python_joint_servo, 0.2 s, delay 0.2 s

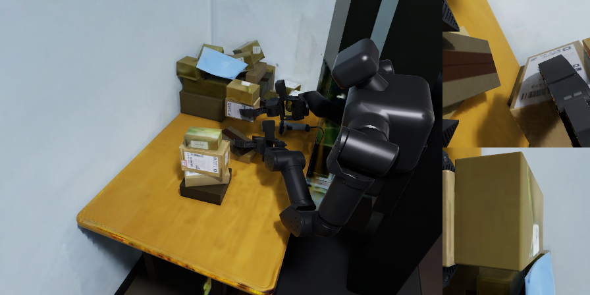R joints 18 -25 2 -146 -33 40 -31, 482 -242 200, 96 -4 -26, -4 -100 0, 78. L joints -13 10 -54 -111 5 43 23, 457 -157 85, 84 -43 -34, -53 -80 -27, 108. Camera 108 913 906, 31 -73 -61, -92 -39 0
right.servo_j([0.318, -0.428, 0.033, -2.547, -0.576, 0.698, -0.547])
right.gripper.move(0.078)
left.servo_j([-0.221, 0.178, -0.939, -1.945, 0.090, 0.743, 0.399])
left.gripper.move(0.108)

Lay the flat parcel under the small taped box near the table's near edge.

right.servo_j([0.318, -0.429, 0.033, -2.548, -0.575, 0.697, -0.547])
right.gripper.move(0.062)
left.servo_j([-0.191, 0.185, -0.866, -1.913, 0.218, 0.638, 0.411])
